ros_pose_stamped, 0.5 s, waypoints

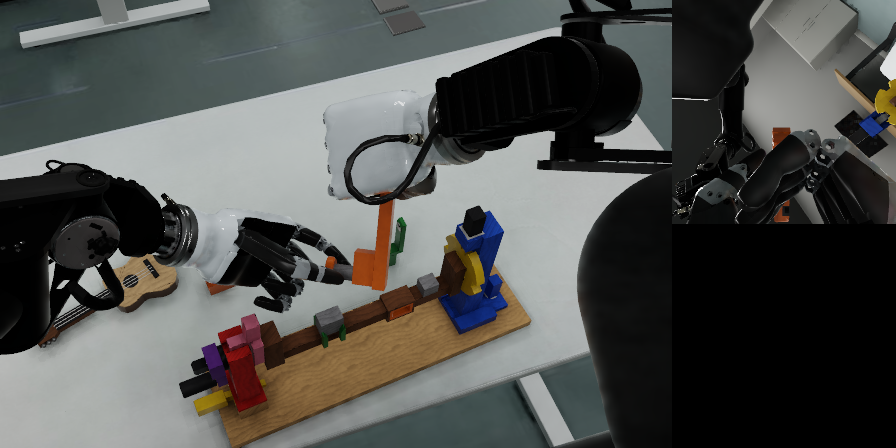R 370 20 327, 0 -16 -99, 39 91 -15, 11, tips -46 127 177, -52 165 195, -52 124 145, -72 130 134, -91 136 124. L 337 74 265, -44 -89 8, 63 -37 -68, 34, tips 51 110 186, 55 180 196, 55 125 144, 76 130 135, 96 133 126. Camera -14 172 858, 56 -15 -82, -26 -97 0
right_pose: {position: {x: 0.3700, y: 0.0198, z: 0.3270}, orientation: {x: 0.198, y: 0.977, z: -0.079, w: 0.014}}
right_gripper: {position: 0.0109}
right_thumb: {thumb_x: -0.0457, thumb_y: 0.1274, thumb_z: 0.1768}
right_index: {index_x: -0.0522, index_y: 0.1646, index_z: 0.1954}
right_middle: {middle_x: -0.0524, middle_y: 0.1245, middle_z: 0.1449}
right_ring: {ring_x: -0.0716, ring_y: 0.1301, ring_z: 0.1338}
right_little: {little_x: -0.0909, little_y: 0.1361, little_z: 0.1237}
left_pose: {position: {x: 0.3373, y: 0.0736, z: 0.2652}, orientation: {x: 0.404, y: 0.547, z: -0.722, w: 0.131}}
left_gripper: {position: 0.0341}
left_thumb: {thumb_x: 0.0515, thumb_y: 0.1095, thumb_z: 0.1855}
left_index: {index_x: 0.0547, index_y: 0.1797, index_z: 0.1964}
left_middle: {middle_x: 0.0551, middle_y: 0.1250, middle_z: 0.1440}
left_ring: {ring_x: 0.0759, ring_y: 0.1297, ring_z: 0.1353}
left_little: {little_x: 0.0962, little_y: 0.1333, little_z: 0.1264}

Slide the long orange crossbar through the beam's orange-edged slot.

right_pose: {position: {x: 0.3703, y: 0.0191, z: 0.3271}, orientation: {x: 0.198, y: 0.977, z: -0.079, w: 0.014}}
right_gripper: {position: 0.0000}
right_index: {index_x: -0.0522, index_y: 0.1644, index_z: 0.1953}
left_pose: {position: {x: 0.3362, y: 0.0697, z: 0.2652}, orientation: {x: 0.403, y: 0.547, z: -0.721, w: 0.134}}
left_gripper: {position: 0.0343}
left_thumb: {thumb_x: 0.0516, thumb_y: 0.1107, thumb_z: 0.1854}
left_index: {index_x: 0.0548, index_y: 0.1792, index_z: 0.1964}
